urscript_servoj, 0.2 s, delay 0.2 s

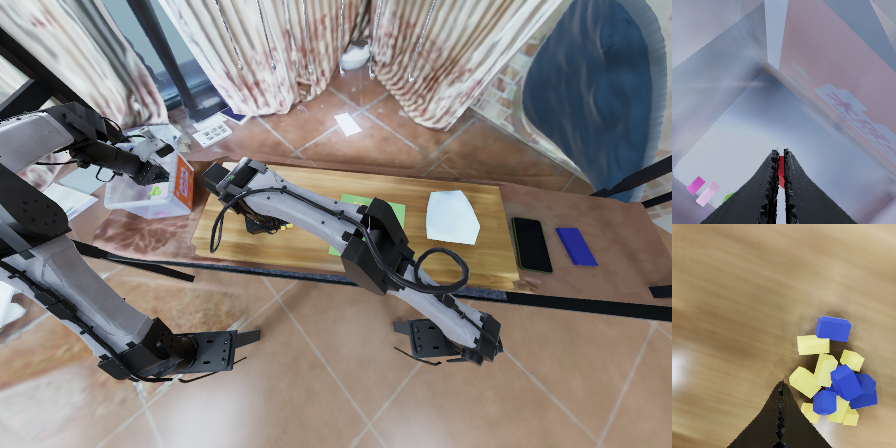R joints 57 152 143 -74 8 44, 304 127 14, 17 3 -99, 21 -98 1, 0. L joints 23 134 109 -57 19 61, 467 453 25, 26 -24 -94, -65 -76 2, 6. Camera 60 -23 555, 40 -4 -92, -5 -100 2
servoj([0.9991, 2.6605, 2.4937, -1.2869, 0.1313, 0.7751]) # right
rq_move(255) # right
servoj([0.4014, 2.3302, 1.9037, -0.9877, 0.3239, 1.0704]) # left
rq_move(238) # left

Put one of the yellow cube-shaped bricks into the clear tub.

servoj([1.0032, 2.6499, 2.4685, -1.2465, 0.1450, 0.7863]) # right
servoj([0.3982, 2.3320, 1.8741, -0.9479, 0.3179, 1.0675]) # left
rq_move(246) # left
